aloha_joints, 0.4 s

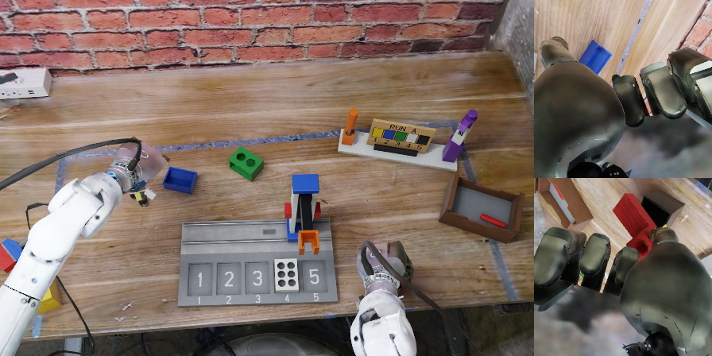R joints -80 -26 -22 -145 -116 -19 73, 371 -233 108, 9 -30 -95, -97 20 -16, 28, tips 0 -142 245, 1 -180 247, 12 -136 156, 36 -137 149, 50 -146 133. L joints 36 55 24 -108 55 -13 -41, 604 244 143, 18 25 -95, 94 -33 9, 76, tips -50 129 231, -49 217 228, -16 150 130, 6 152 125, 21 164 111. Camera 27 31 1134, 50 -4 -87, -8 -100 0
[0.630, 0.951, 0.416, -1.883, 0.967, -0.230, -0.710, 0.79, -0.050, 0.129, 0.231, -0.049, 0.217, 0.228, -0.016, 0.150, 0.130, 0.006, 0.152, 0.125, 0.021, 0.164, 0.111, -1.403, -0.459, -0.391, -2.533, -2.017, -0.323, 1.275, 0.29, 0.000, -0.142, 0.245, 0.001, -0.180, 0.247, 0.012, -0.136, 0.156, 0.036, -0.137, 0.149, 0.050, -0.146, 0.133]

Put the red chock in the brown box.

[0.523, 0.846, 0.514, -1.741, 1.019, -0.255, -0.708, 0.81, -0.050, 0.130, 0.231, -0.049, 0.217, 0.228, -0.016, 0.150, 0.130, 0.006, 0.152, 0.125, 0.021, 0.164, 0.111, -1.331, -0.489, -0.025, -2.469, -1.679, -0.179, 1.313, 0.15, 0.000, -0.142, 0.245, 0.001, -0.180, 0.247, 0.012, -0.136, 0.156, 0.036, -0.137, 0.149, 0.050, -0.146, 0.133]
